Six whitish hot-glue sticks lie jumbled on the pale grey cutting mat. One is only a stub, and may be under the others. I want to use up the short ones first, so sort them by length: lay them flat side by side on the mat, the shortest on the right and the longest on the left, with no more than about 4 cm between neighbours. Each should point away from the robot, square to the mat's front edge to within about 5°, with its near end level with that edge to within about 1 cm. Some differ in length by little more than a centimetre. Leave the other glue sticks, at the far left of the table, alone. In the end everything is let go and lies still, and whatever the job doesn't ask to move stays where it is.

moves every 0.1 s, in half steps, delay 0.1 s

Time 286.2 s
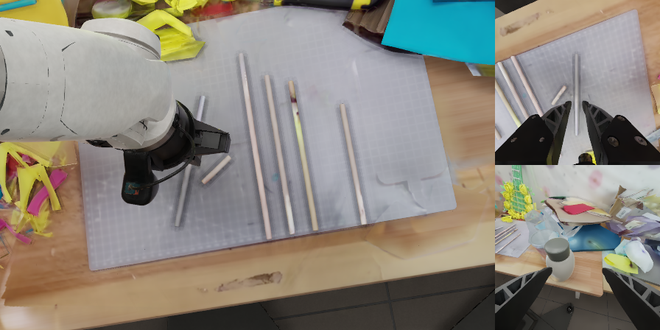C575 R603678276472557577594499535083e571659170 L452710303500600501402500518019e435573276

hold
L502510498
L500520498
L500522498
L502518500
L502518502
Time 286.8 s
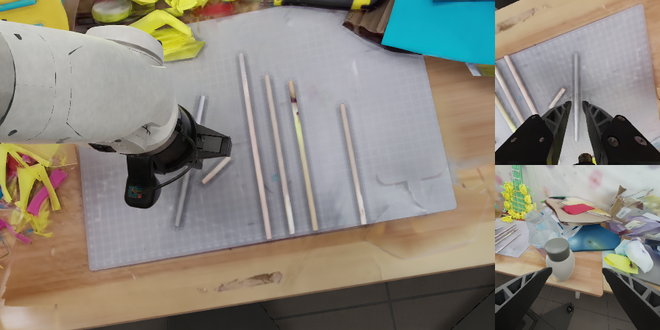C575 R603678276472557577594499535083e571659170 L451713303500600500402500517019e435575277

L502516502
L502512500
L502510500
L502510500
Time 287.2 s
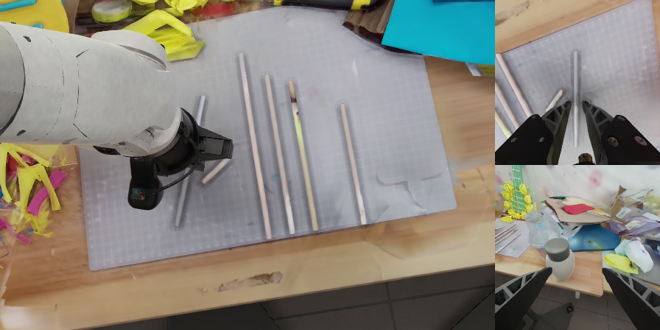C575 R603678276472557577594499535083e571659170 L451716303500600500402500517019e436577278

L502506500500500500481
L504502500498500500481
L504500500498500500493
L502500500500500498495
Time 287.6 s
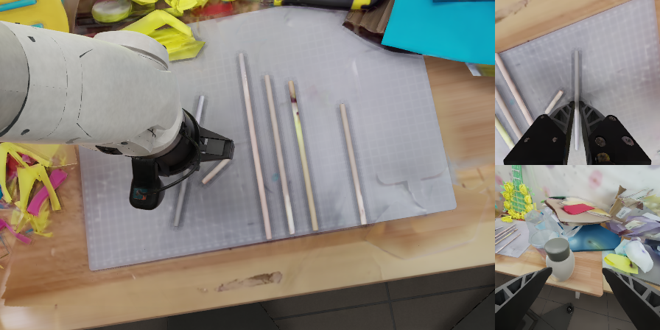C575 R603678276472557577594499535083e571659170 L451716303500600500402500517005e436578279

L502502500500500498495
L500502498500500500495
L500488498
L500476498
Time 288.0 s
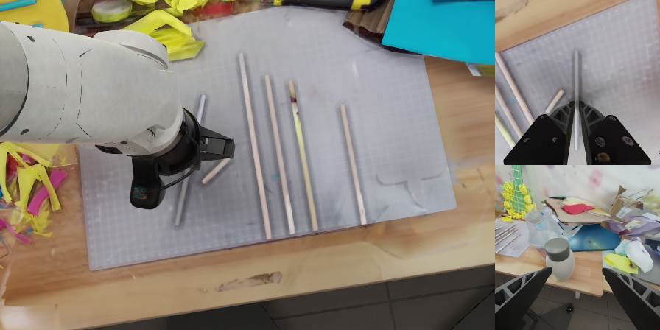C575 R603678276472557577594499535083e571659170 L452716303500600500402500518005e436578279

L500470502
L498474502
L498486500500462500495
L498496500500424500495
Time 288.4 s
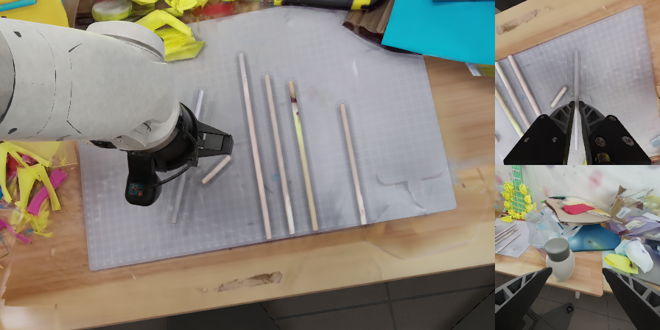C575 R603678276472557577594499535083e571659170 L452711303500600500401500511005e435574277

L502498500500454500495
L502500500500492500495
hold
hold
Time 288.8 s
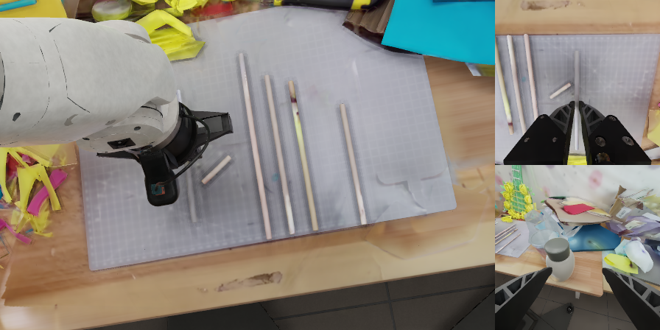C575 R603678276472557577594499535083e571659170 L452711303500600500401500485005e435574277

L522500507e512502505
L579498523504500500495e547508513
L645498529506502500495e585516519
L686500505e603524518
L680502477498502498495e595526512
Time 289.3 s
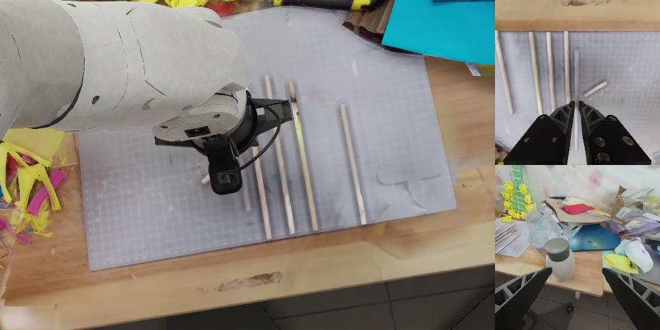C575 R603678276472557577594499535083e571659170 L473711306499600502401499484005e445576279

L624502469e564518504
L549500489e524508501
L508500500
hold
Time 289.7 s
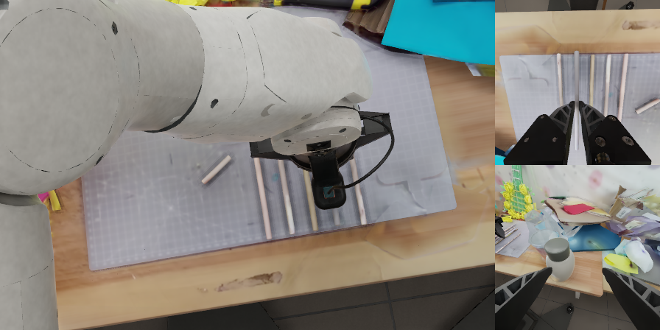C575 R603678276472557577594499535083e571659170 L494711302500600501401500485005e457579280

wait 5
L500508500
L500516500
L500520500
L500518500
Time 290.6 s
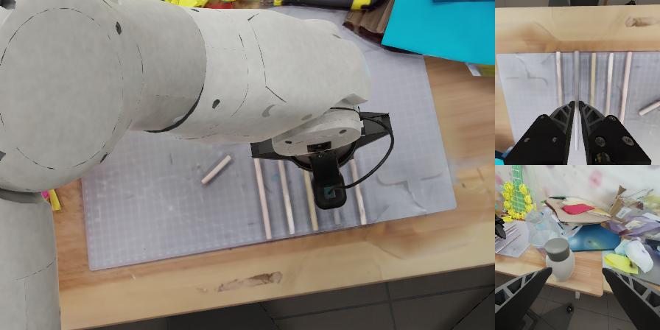C575 R603678276472557577594499535083e571659170 L494714302500600501401500485005e457581281

L500516500
L500510500
L498508500
L498508502
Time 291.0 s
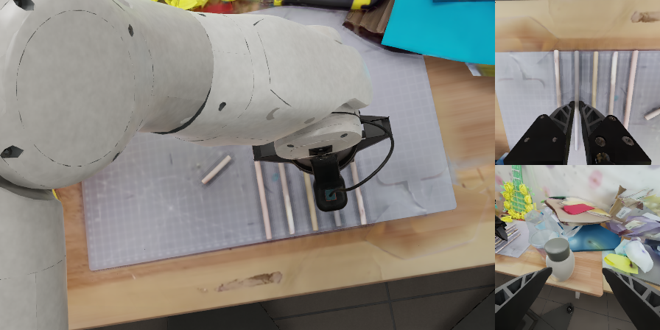C575 R603678276472557577594499535083e571659170 L494716302500600501401500485005e458583281

L498506500498500500515
L500502500498500500515
L500500500500500500511e510496497
Le510496497
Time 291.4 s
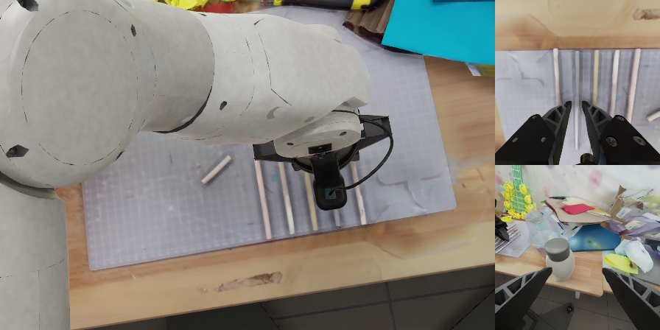C575 R603678276472557577594499535083e571659170 L494717303500600500401500485018e458584282

hold
hold
hold
L498490498
L498482500
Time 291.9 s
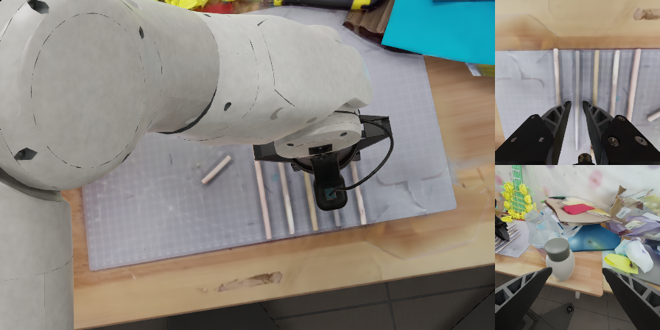C575 R603678276472557577594499535083e571659170 L494716302500600500401500485019e459583281

L500474502500514500500
L504470500500528500500
L504480500500520500500
L504492500500546500500
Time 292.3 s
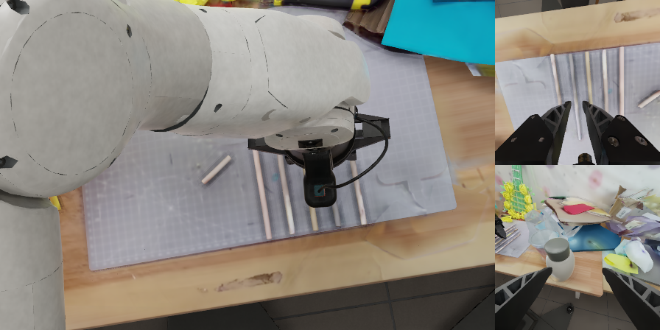C575 R603678276472557577594499535083e571659170 L493711302500600500400500498019e459579280

L504498500500580498500
L500500502500588500500
L498498502500588500500
L502498502500548500500
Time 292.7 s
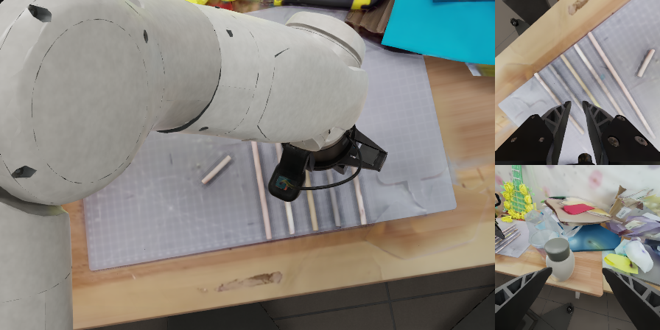C575 R603678276472557577594499535083e571659170 L494711302500600500415501553019e461578279

L500498504502508500500
hold
hold
hold
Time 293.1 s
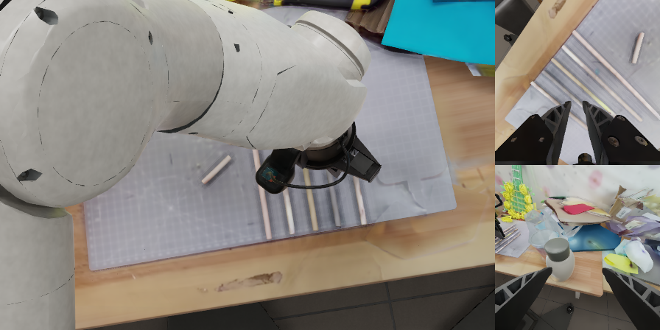C575 R603678276472557577594499535083e571659170 L494711302500600500422500563019e460577279

hold
L484498507e492498500
L441496514502506502500e468490500
L393494516504510502500e440482498
L370494500502510502500e424476495
L373496478498512500500e422478491
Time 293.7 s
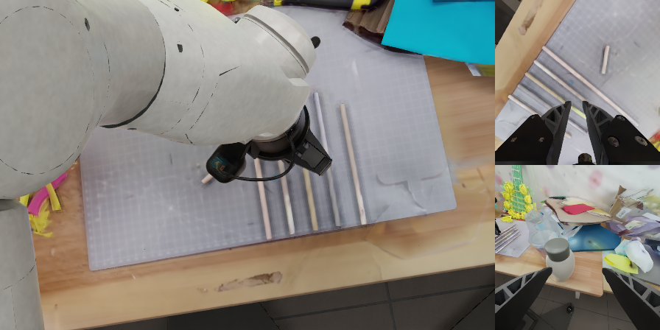C575 R603678276472557577594499535083e571659170 L478710305499600503426498567019e453575278

L400498466494512498500e433484488
L440498468494506498500e456490491
L481498485e482496495
L498500496
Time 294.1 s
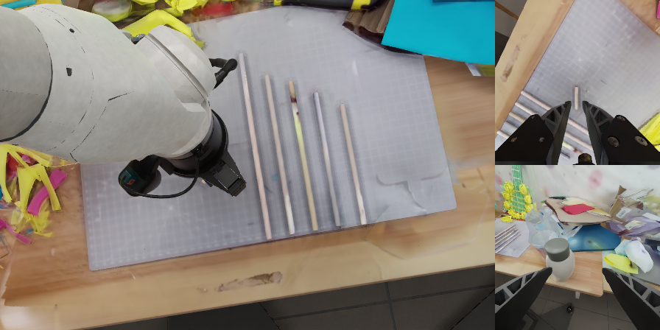C575 R603678276472557577594499535083e571659170 L460710300500600500431500572019e441572277

hold
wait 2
L502510498
L502518498
L500522500
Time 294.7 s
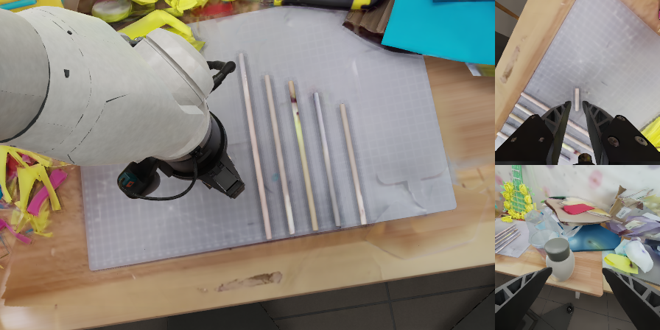C575 R603678276472557577594499535083e571659170 L460711300500600500430500572019e441573277

L500520502
L500518502
L500516500
L500514500
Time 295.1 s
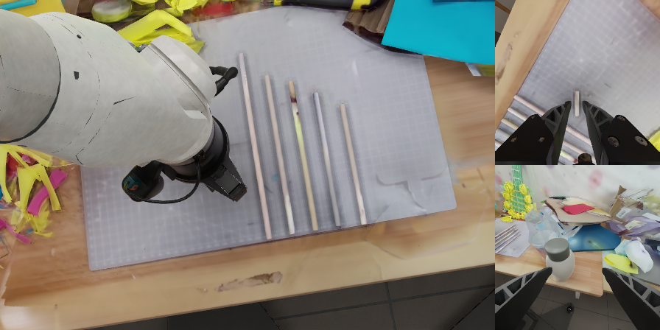C575 R603678276472557577594499535083e571659170 L460715300501600500430501572019e441576279

L500510500
L500508502
L500506502500500502480
L500502500500500502480
